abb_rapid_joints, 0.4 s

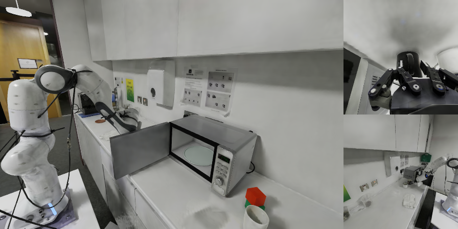R joints -19 8 15 -130 -135 175 139, 592 4 56, 71 -9 -70, 15 99 2, 50. Camera 97 -789 571, 64 71 -31, 75 -66 3
MoveAbsJ [-19.0,8.0,14.6,-130.3,-135.5,175.1,138.7], vmax, fine, tool0;
g_MoveTo 50.3;

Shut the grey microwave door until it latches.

MoveAbsJ [-22.1,-7.6,12.1,-141.9,-109.2,183.0,110.4], vmax, fine, tool0;
g_MoveTo 10.2;
